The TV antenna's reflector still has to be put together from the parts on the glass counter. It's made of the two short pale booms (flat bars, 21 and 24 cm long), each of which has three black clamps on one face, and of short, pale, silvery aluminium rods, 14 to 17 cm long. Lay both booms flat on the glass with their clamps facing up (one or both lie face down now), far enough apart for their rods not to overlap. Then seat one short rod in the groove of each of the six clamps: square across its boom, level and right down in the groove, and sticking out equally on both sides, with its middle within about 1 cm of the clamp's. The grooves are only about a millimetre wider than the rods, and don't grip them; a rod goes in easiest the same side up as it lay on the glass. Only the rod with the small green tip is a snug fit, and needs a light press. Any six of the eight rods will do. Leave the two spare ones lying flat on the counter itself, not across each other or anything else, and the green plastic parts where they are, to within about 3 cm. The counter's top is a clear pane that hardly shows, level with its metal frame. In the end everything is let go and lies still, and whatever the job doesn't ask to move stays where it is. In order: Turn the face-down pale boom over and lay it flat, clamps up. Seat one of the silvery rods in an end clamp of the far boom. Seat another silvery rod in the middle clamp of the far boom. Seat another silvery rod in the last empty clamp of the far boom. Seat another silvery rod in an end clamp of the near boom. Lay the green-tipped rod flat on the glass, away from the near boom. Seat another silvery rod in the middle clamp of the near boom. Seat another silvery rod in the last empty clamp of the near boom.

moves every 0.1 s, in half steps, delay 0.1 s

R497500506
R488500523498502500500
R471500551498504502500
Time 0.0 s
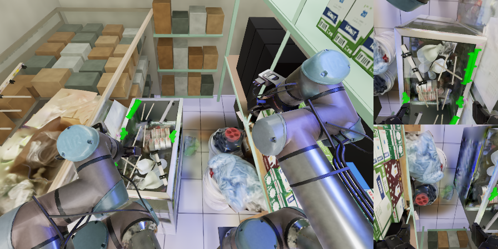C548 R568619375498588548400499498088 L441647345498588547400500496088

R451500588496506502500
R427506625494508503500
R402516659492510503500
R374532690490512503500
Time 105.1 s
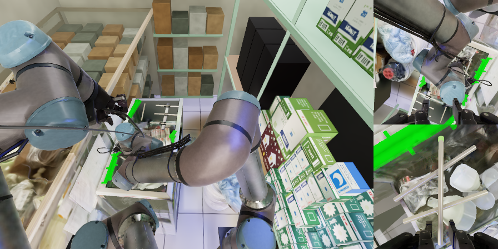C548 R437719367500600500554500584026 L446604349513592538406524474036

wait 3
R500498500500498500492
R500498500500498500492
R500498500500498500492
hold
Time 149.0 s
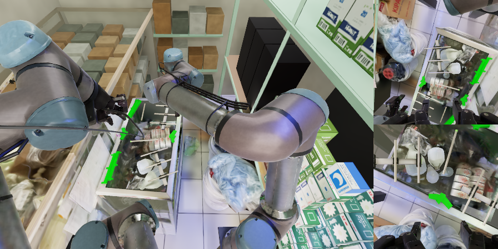C548 R484669422500600500462500593060 L446604349513592538406524474036

hold
hold
hold
hold
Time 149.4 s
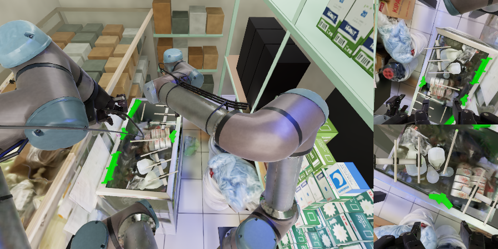C548 R484670422500600500462500593060 L446604349513592538406524474036

hold
hold
hold
hold
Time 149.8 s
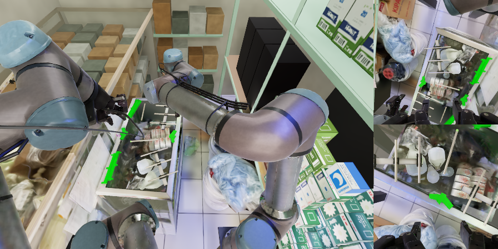C548 R484670422500600500462500593060 L446604349513592538406524474036

hold
hold
hold
hold
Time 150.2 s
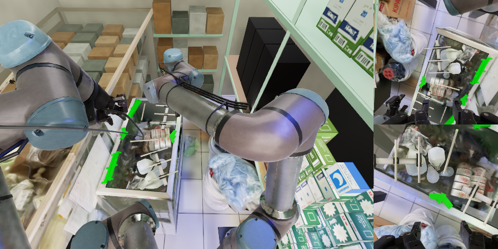C548 R484669422500600500462500593060 L446604349513592538406524474036

done
